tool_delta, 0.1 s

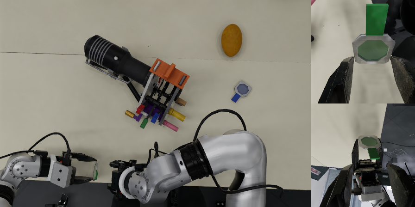R -104 673 -1, -56 81 14, -7 13 -99, 38. L -173 760 13, 84 54 -4, -20 23 -95, 44. Camera 840, 0 97 25, 100 0 0

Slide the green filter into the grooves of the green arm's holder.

R500500500500500500501 L514494504505512489456
